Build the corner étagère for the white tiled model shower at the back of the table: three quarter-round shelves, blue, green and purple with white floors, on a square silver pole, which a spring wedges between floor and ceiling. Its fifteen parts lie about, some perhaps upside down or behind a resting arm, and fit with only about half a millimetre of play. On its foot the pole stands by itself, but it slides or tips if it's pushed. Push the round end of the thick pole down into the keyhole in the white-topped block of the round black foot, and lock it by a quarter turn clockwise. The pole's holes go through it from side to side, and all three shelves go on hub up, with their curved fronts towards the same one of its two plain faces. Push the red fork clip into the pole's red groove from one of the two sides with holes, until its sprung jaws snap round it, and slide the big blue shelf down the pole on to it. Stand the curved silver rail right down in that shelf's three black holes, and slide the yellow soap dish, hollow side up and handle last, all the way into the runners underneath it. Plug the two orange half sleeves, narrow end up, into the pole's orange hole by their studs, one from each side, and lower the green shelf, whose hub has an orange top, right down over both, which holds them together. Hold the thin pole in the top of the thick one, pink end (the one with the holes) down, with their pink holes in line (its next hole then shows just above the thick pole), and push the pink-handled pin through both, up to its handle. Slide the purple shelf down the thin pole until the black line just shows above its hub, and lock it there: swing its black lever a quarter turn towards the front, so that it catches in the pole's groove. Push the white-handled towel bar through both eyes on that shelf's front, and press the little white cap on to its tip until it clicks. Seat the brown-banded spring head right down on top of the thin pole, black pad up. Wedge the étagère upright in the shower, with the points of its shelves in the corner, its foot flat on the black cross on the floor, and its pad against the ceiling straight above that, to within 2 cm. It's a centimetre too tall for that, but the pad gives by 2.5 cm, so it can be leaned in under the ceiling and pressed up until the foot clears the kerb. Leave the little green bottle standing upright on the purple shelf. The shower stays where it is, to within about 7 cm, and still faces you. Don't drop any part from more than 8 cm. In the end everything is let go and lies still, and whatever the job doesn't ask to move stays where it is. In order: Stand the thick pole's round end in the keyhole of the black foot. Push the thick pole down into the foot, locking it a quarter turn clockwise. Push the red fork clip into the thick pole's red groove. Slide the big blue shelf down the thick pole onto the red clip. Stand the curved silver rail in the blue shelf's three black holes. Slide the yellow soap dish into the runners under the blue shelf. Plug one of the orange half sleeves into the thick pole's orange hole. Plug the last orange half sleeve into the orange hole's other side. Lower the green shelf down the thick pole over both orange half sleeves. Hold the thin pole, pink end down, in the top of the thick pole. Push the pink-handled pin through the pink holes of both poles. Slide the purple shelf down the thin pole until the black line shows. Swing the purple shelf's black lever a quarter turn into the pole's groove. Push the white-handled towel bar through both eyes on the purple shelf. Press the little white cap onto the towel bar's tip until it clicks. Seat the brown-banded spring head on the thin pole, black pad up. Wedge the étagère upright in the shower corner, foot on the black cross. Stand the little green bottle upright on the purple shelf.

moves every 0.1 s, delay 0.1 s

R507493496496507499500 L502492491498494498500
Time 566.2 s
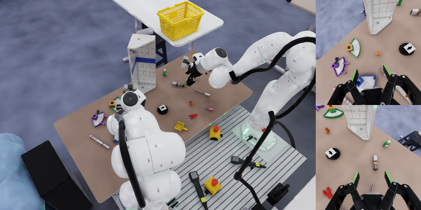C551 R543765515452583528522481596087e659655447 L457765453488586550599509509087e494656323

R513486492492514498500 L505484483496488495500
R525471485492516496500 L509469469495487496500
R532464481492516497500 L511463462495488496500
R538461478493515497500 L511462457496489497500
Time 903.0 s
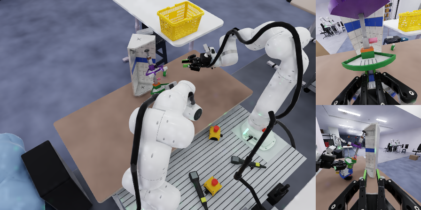C551 R538742529401498485485492599035e648657467 L500762484445537575581500559018e502661354

L489496519
L490495517
L490494518
L489496518
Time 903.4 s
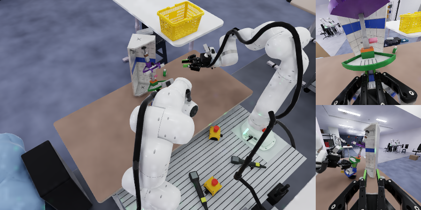C551 R538742529401498485485492599035e648657467 L495762491445537575581499559018e503662358

L489496518
L489494518
L489495517
L491494516502500501490
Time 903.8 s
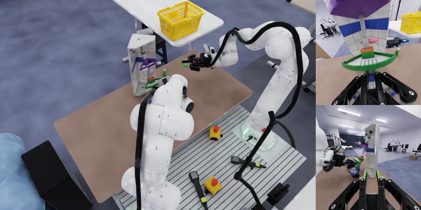C551 R538742529401498485485492599035e648657467 L490763497445537575581499559018e503664362

L494494513503500502490
L495494511504500503490
L494494510504500503490
L494493510504500503490
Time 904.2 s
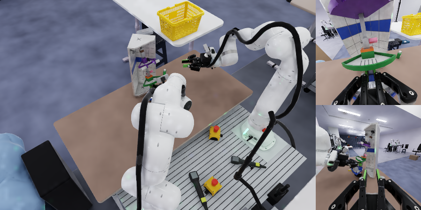C551 R538742529401498485485492599035e648657467 L488763500444533576581500559018e503665365

L495492510504500502490
L495490509503500502490
L495489509503500502490
L494487509503499502490
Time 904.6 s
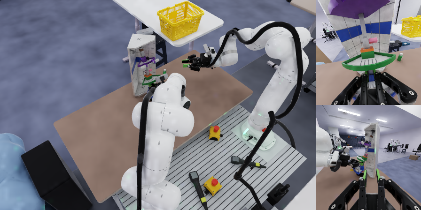C551 R538742529401498485485492599035e648657467 L486761503444530577581500559018e504666366

L495488509503500502490
L495488509503500502490
L494487510504500503490
L496488508503500502490
